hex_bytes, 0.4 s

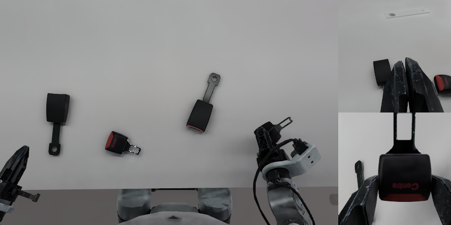R 225 654 25, 5 64 77, 59 60 -54, 52. L -289 540 -7, 31 28 91, 95 -3 -32, 0. Camera 721, -1 99 13, 100 1 0

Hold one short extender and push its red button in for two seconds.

7B68957B071C7DD9ECDE1800800800800800800FFF
